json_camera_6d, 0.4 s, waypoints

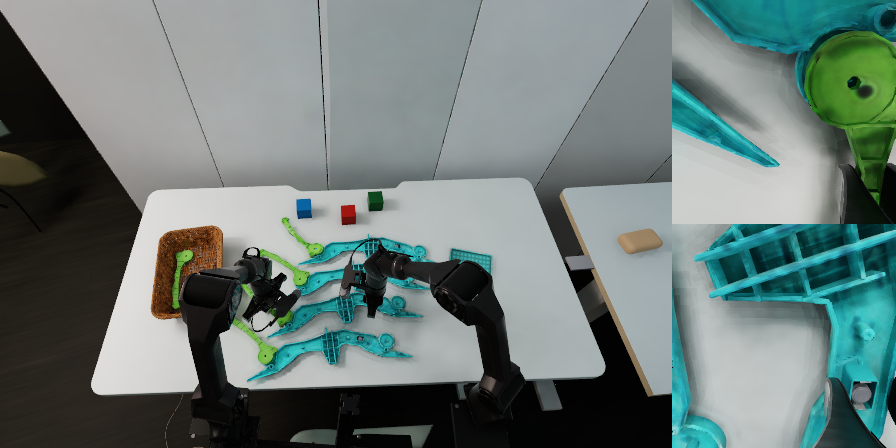R 109 221 1130, 1 55 83, 19 -82 54, 30. L -198 247 1121, -2 62 79, -56 64 -52, 14. Camera 1095, -2 -56 -83
{"right": {"position": [0.109, 0.221, 1.130], "rotation": [-0.983, -0.146, 0.115, 0.185, -0.819, 0.543], "gripper": 0.030}, "left": {"position": [-0.198, 0.247, 1.121], "rotation": [0.827, 0.455, -0.331, -0.562, 0.644, -0.519], "gripper": 0.014}}

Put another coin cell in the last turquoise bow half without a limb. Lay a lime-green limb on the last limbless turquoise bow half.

{"right": {"position": [0.109, 0.227, 1.136], "rotation": [-0.982, -0.144, 0.122, 0.188, -0.815, 0.548], "gripper": 0.031}, "left": {"position": [-0.198, 0.247, 1.123], "rotation": [0.828, 0.456, -0.327, -0.560, 0.650, -0.514], "gripper": 0.031}}
